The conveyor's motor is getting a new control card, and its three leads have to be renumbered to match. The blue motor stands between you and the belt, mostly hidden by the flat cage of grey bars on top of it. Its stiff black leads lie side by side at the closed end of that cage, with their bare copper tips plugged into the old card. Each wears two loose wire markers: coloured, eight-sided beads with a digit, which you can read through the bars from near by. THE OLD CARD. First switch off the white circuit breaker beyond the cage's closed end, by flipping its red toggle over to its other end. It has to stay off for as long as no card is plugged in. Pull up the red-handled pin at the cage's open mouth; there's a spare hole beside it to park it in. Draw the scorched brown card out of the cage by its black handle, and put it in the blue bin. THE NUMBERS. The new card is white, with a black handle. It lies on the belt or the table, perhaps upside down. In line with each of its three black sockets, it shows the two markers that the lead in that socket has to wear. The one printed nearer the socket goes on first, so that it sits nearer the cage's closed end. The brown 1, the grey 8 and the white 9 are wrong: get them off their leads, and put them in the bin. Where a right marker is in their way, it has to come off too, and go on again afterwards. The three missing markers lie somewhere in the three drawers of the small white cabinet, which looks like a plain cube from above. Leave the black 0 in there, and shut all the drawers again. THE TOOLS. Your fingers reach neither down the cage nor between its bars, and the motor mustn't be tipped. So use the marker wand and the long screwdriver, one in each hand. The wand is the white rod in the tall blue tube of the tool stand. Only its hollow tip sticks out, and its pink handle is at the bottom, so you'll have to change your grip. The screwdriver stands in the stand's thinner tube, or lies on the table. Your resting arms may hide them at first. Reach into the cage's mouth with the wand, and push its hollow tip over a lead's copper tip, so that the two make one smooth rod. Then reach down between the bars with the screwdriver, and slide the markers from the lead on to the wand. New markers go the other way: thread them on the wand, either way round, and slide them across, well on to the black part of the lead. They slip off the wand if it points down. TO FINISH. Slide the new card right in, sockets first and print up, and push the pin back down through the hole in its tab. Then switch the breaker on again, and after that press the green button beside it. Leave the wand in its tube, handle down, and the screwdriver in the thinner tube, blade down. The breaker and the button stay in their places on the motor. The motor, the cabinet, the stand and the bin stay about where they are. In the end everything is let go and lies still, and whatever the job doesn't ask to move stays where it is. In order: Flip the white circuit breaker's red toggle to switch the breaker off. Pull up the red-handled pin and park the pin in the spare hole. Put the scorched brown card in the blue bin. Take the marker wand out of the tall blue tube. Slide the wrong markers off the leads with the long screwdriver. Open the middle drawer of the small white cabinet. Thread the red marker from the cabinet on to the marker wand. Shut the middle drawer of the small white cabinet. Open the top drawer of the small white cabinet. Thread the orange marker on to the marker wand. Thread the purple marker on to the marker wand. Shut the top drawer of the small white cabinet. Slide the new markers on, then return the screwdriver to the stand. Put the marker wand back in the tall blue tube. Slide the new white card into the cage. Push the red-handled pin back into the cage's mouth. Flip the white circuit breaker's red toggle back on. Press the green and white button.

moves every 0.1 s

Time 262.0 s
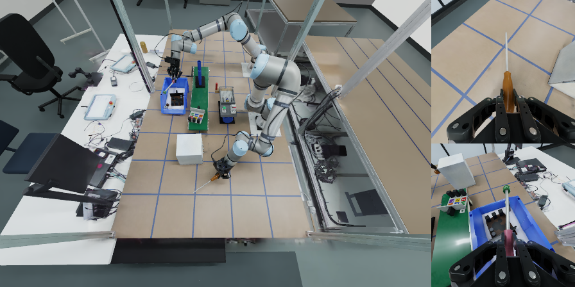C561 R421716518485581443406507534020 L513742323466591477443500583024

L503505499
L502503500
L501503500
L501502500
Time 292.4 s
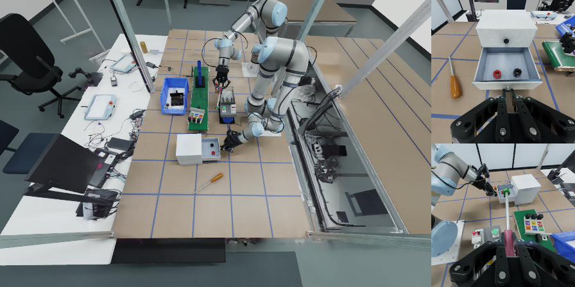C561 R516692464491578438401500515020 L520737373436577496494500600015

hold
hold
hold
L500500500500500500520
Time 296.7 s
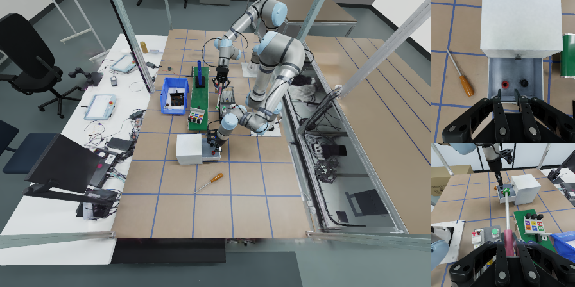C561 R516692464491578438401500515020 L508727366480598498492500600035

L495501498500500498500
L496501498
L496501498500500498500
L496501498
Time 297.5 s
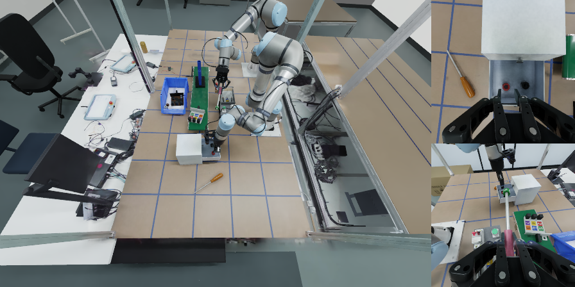C561 R516692464491578438401500515020 L507727365483598498492500600035

L496501498
L496501498500500498500
L497502499
L498502499
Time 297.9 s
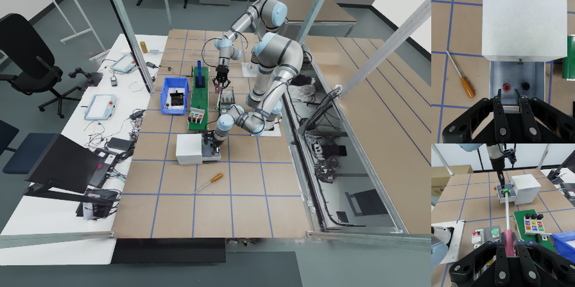C561 R516692464491578438401500515020 L506727365484599499492500600035

L499501500
L499501500
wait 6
L500505500
L500510500
L500511500500501500500
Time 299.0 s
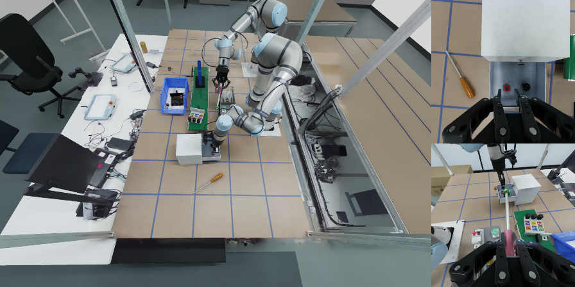C561 R516692464491578438401500515020 L505728365485599499492500600035

L501514500
L501514500
L501515500500502500500
L501512500
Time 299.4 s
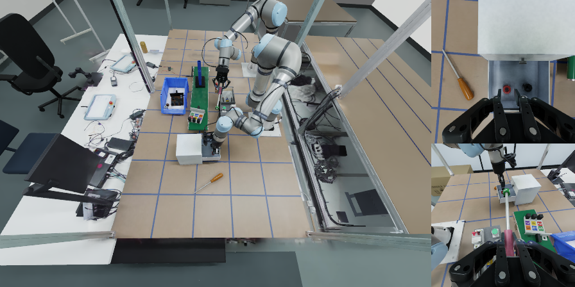C561 R516692464491578438401500515020 L505731365485599499493500600035

L501511500
L501511500
L501510500
L500510500
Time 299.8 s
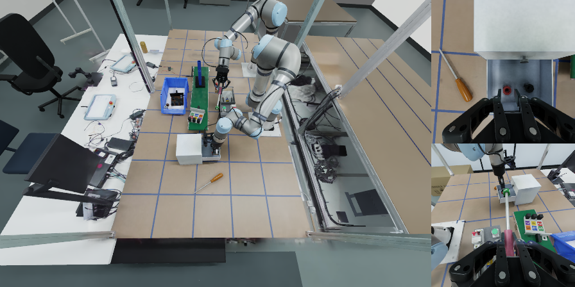C561 R516692464491578438401500515020 L506733365485599499494500600035

L500508500
L500508500
L500507500
L500507500
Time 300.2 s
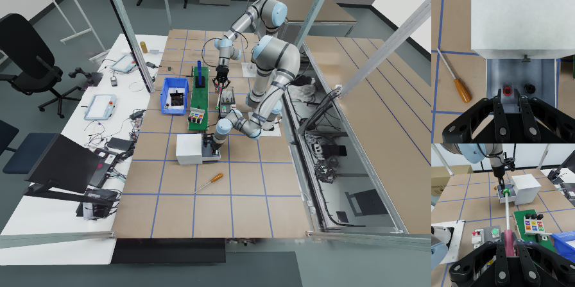C561 R516692464491578438401500515020 L505735365485599499494500600035

L501507500
L501507500
L501506500
L500505500
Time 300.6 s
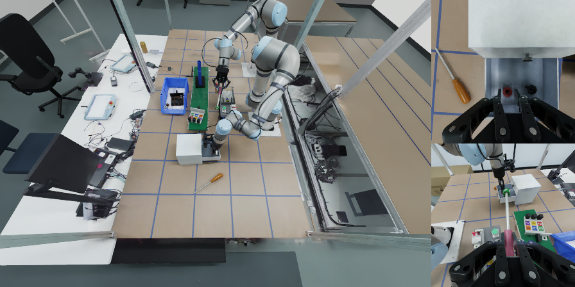C561 R516692464491578438401500515020 L506737365485599499494500600035

L500505500
L500505500
L500505500
L500505500
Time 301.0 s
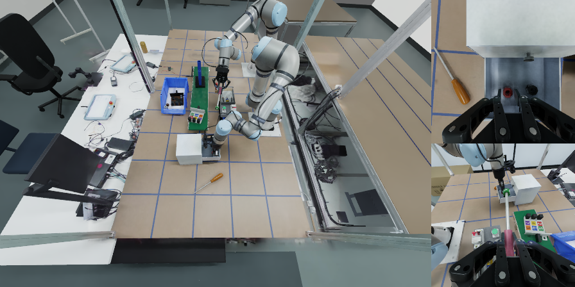C561 R516692464491578438401500515020 L505738365485599499494500600035

L500504500
L501504500
L501504500
L501504500
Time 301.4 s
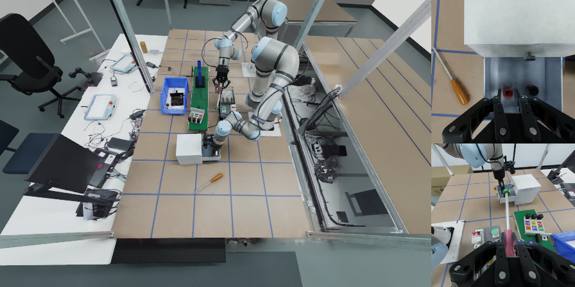C561 R516692464491578438401500515020 L506739365485599499494500600035

L500505500
L500504500
L500503500
L500502500
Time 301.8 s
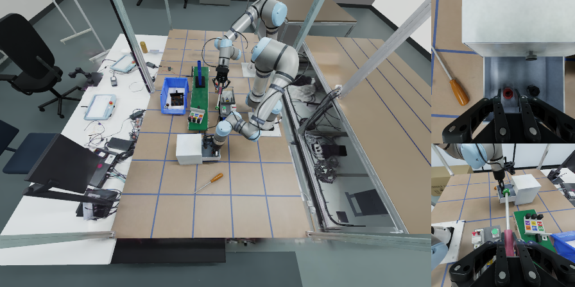C561 R516692464491578438401500515020 L505740365485599499494500600035

hold
hold
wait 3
L501500500500501500465
L501500500500500500465
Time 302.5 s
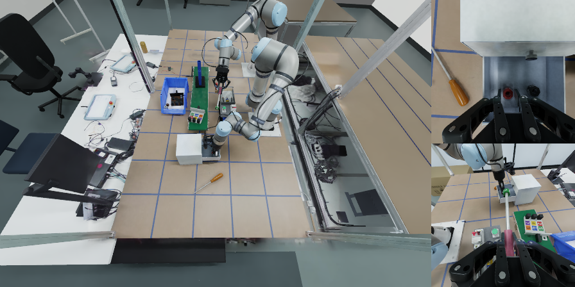C561 R516692464491578438401500515020 L506740365485599499494500600035

L500500500500500500465
hold
L500499500500500500476
L500499500500500500476
L500499500500500500476
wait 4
L499482499
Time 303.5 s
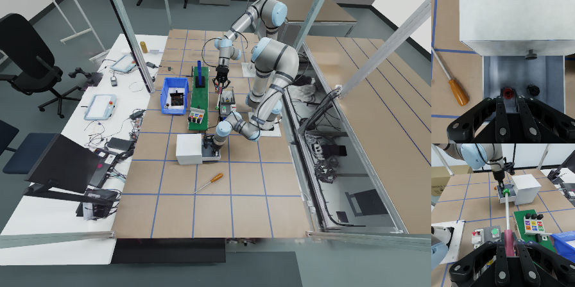C561 R516692464491578438401500515020 L506740365485599499494500600024

L499465499
L500454500
L500448501501500499490
L501453504503498497490
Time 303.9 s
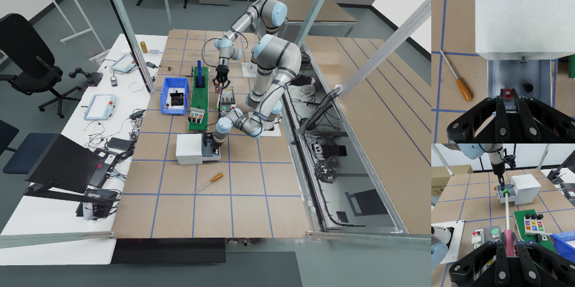C561 R516692464491578438401500515020 L506731365485599499494500600024

L501459506504496495490
L501466511507493492490
L501471515509491490490
L502473520512488486490
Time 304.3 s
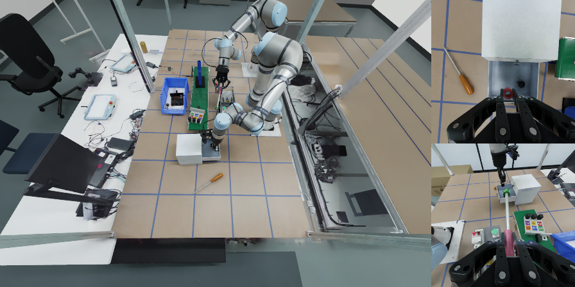C561 R516692464491578438401500515020 L506722367491599504489495599024

L502474524515486484490
L503475526517484482490
L503476528518483480490
L503476529519483479490
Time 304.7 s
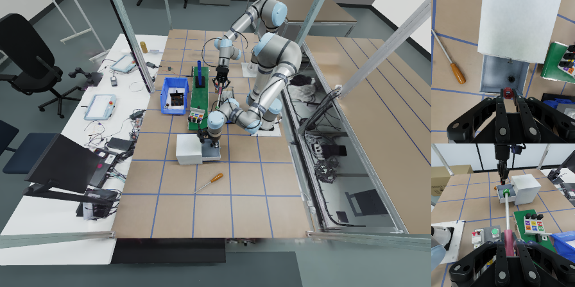C561 R516692464491578438401500515020 L506715373503599517475485596024

L503475530519483479490
L503475530519482479490
L503475530519482479490
L502475530519482479490
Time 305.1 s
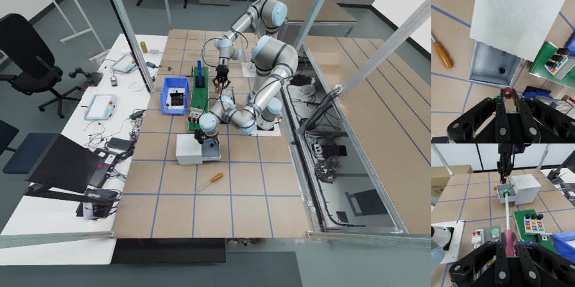C561 R516692464491578438401500515020 L507709380516593533458476588024

L502475530519482479490
L502475530519482479490
L502475530519482479490
L502474529519482479490
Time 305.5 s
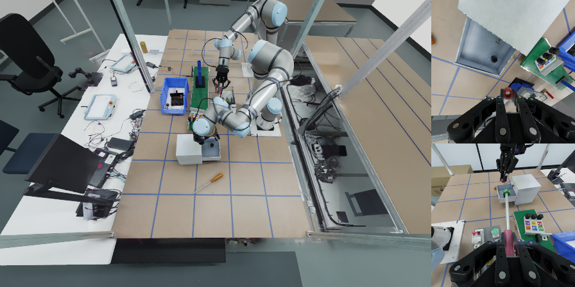C561 R516692464491578438401500515020 L508702387525583550441472576024

L501474529519482479490
L501474529519482479490
L501474529519482479490
L501475528519482479490
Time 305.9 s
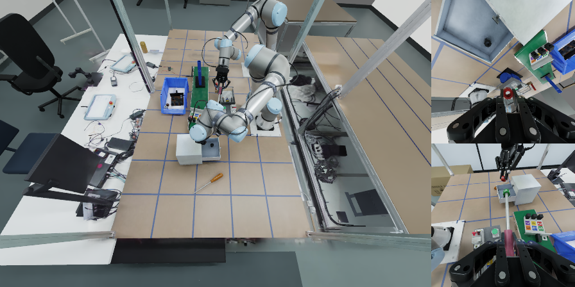C561 R516692464491578438401500515020 L508696394529569566426473561024

L501475528519482479490
L501475528519482479490
L500474528519482479490
L500474528519482479490
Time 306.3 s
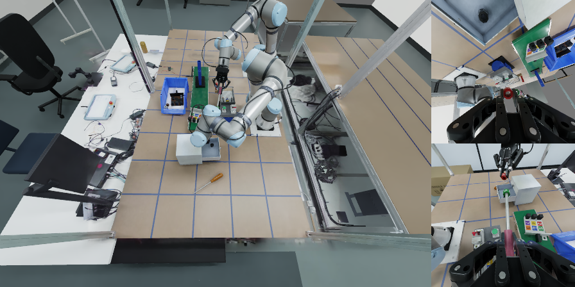C561 R516692464491578438401500515020 L509689401529552580414478545024

L500474528519482479490
L500474528520482480490
L500474527520482480490
L500475528520482479490
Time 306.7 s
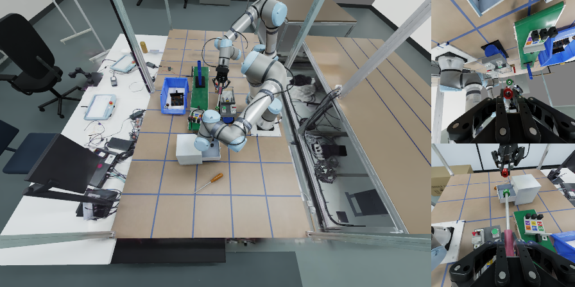C561 R516692464491578438401500515020 L509683408523534591405487529024

L500475527520482479490
L500481521515486484490
L499488514510491489490
L499493508506495494490
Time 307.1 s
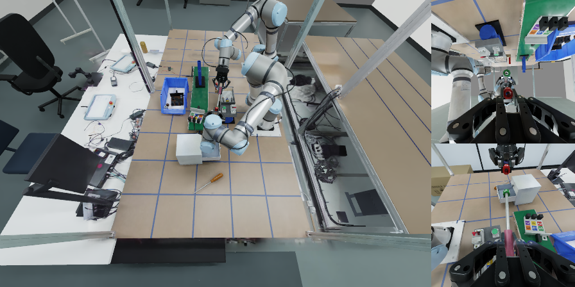C561 R516692464491578438401500515020 L509678413516520597401498517024

L500497504503497497490
L500499502
hold
hold
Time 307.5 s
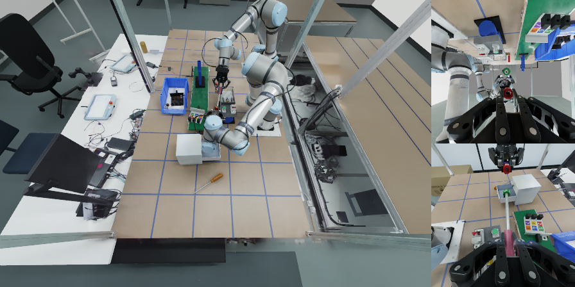C561 R516692464491578438401500515020 L508677414514517598401500514024

hold
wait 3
L500504501
L500509502
L500513504
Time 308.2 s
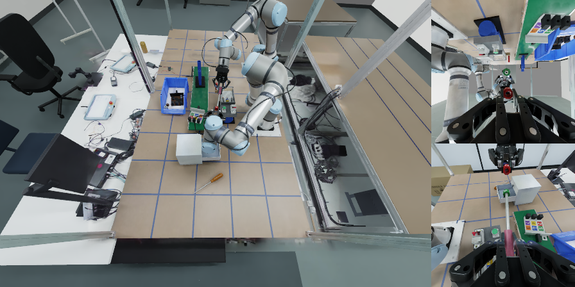C561 R516692464491578438401500515020 L509678414514517598401500514024

L500516505
L500517506501501500490
L500518506
L500519506
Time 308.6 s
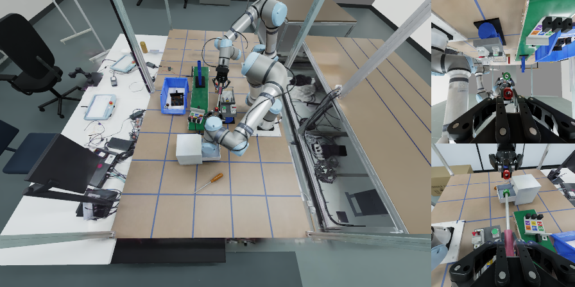C561 R516692464491578438401500515020 L509681415514517598401500514024

L500520505
L500520506
L500520506501500499490
L500519506
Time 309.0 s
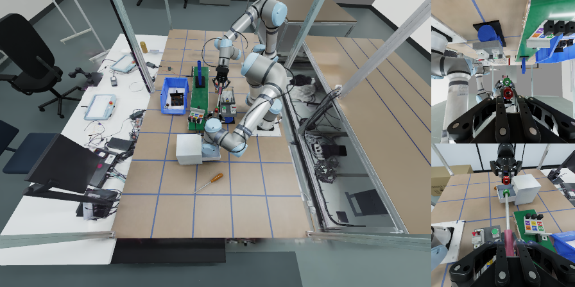C561 R516692464491578438401500515020 L509686417514516598401500515024

L500519506
L500516506
L500513507
L500509508
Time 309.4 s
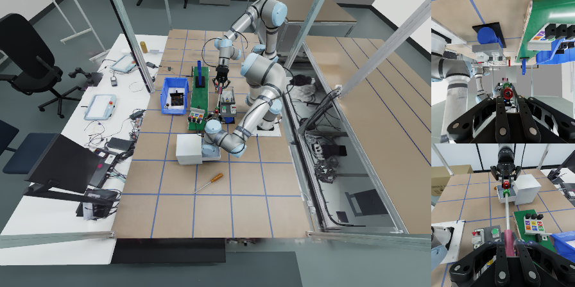C561 R516692464491578438401500515020 L509689418514516598401500514024

L501506509
L501504507
L500502505
L500501505
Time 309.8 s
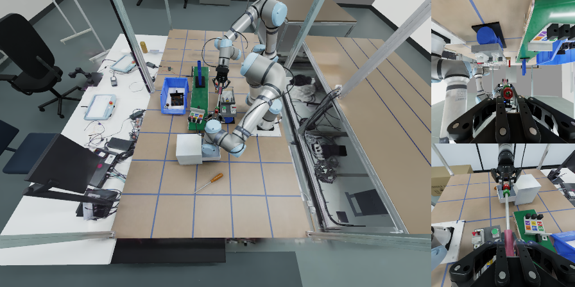C561 R516692464491578438401500515020 L509691420514515598401500514024

L500500506
L501500507
L501500508
L501500508
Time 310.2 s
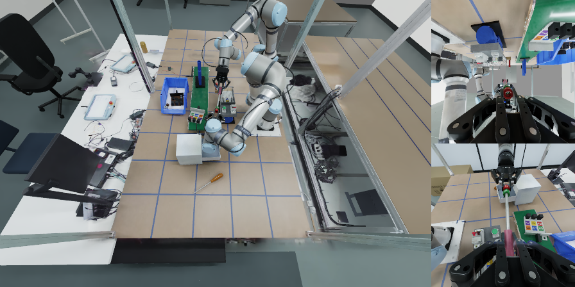C561 R516692464491578438401500515020 L509691421514515598401500514024

L501500509
L501500511
L501500513
R500501500501500500490 L502499516
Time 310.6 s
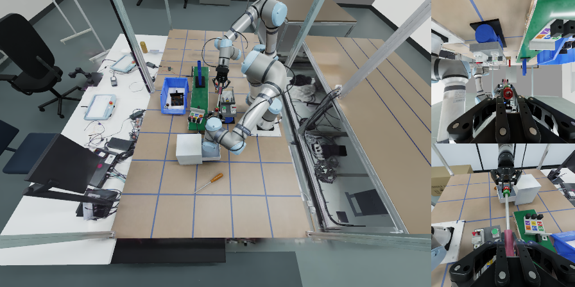C561 R516692464491578438401500515020 L510691424514515598401500514024

R500501500503500499490 L502499518
R500501500504500499490 L503498520499500501490
R500500500505500499490 L503498521
R500501500504500499490 L502498517
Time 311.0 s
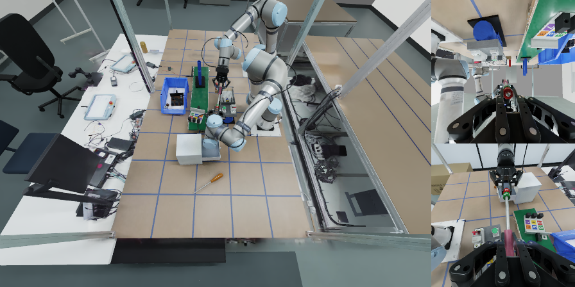C561 R516692464491580440401500515020 L510690428514516598401500514024

R500501500504500500490 L502498516498500500490
R500501500504500500490 L502498515
R500501500504500500490 L502498514
R500501500504500499490 L502498514498500500490
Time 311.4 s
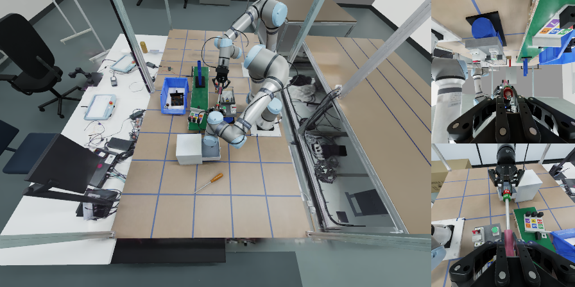C561 R516692464491582443401500515020 L511690431514517597401500514024

R500501500504500499490 L501498513
R500501500503500499490 L501498512
L501499511498500500490
R500501500503500500490 L501499510
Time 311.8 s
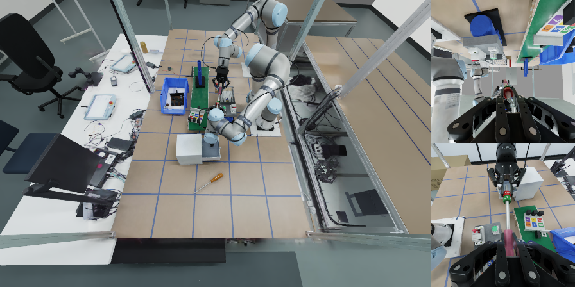C561 R516693464492584446401500515020 L511690434514519597401500514024

L501499510
L501499509
R500500500502500500490 L501499508499500501490
L501499508
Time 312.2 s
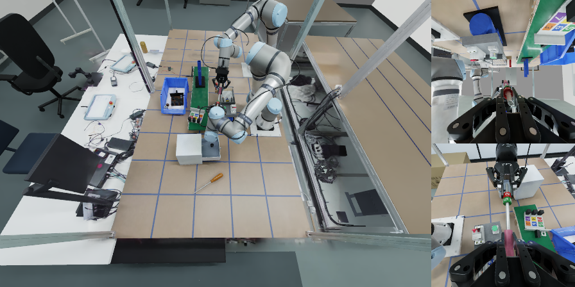C561 R516693464492585448401500515020 L512689436514520597401500514024

L501499507
R500500500501500499490 L501499506
L500499505
L500499505
